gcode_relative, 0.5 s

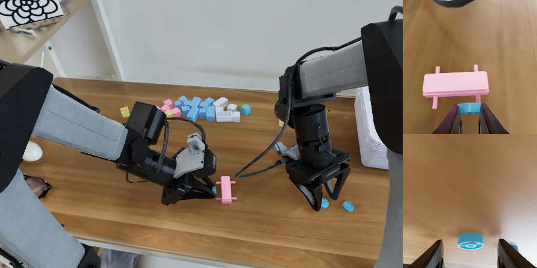R 233 -178 18, -38 -28 -88, 59 -81 0, 44. L 229 48 24, 7 -79 -61, -100 -8 -1, 17. Camera -108 -13 554, 67 13 -73, 13 -99 -6

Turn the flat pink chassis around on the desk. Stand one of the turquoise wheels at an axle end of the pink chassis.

T1 G91 G1 X-0.1 Y0.0 Z0.2 A0.0 B0.0 C0.0 S44.3
T2 G91 G1 X0.4 Y-0.1 Z0.6 A0.0 B-0.1 C-0.2 S11.7
